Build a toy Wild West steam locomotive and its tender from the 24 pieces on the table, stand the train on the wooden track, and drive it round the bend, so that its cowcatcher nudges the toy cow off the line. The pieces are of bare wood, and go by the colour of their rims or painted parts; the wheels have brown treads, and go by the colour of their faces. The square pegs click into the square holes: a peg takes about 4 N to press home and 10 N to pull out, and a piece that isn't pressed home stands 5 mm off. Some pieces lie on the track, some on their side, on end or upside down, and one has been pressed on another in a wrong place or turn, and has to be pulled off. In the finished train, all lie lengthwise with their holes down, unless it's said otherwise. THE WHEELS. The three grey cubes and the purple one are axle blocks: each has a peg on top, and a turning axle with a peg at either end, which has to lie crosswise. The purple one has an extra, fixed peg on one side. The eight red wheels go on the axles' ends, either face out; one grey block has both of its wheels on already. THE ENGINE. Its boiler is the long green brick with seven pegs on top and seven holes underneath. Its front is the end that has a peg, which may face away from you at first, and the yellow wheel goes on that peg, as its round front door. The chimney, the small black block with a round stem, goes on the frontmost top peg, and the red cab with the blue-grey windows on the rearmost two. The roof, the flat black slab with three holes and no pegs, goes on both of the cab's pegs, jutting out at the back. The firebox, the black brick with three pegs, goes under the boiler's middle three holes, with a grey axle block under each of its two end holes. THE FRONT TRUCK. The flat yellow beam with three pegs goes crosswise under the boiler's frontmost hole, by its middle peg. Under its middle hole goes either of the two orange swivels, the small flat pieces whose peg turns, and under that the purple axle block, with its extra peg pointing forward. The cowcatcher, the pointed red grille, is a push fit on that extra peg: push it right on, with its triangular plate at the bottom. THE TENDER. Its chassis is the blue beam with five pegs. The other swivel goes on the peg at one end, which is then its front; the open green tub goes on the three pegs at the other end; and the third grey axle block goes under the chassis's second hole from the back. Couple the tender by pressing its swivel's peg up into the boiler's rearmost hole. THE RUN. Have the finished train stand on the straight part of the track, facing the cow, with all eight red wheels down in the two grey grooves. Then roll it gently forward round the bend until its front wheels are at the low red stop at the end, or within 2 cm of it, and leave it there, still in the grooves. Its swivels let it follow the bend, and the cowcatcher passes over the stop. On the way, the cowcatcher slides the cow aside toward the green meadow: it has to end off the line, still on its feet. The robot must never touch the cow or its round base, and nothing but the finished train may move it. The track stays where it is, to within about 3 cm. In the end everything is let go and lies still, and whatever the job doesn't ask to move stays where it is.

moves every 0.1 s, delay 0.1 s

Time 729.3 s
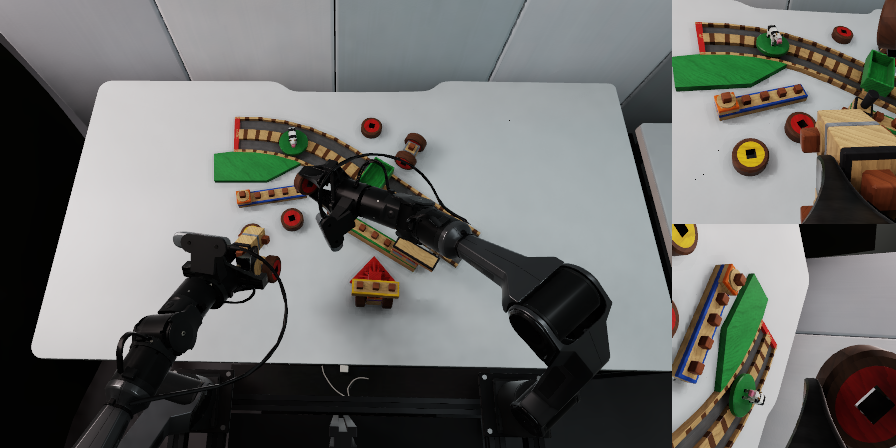C568 R488689343420540544470409528051 L466690312526561575596480483031

R507517412513450502490 L520510502500501494490
R503516434506464502490 L515510500500501496490
R498514455502476502490 L511510499499501497490
R494510478499489501490 L507508499
R493506489499495501490 L504506500
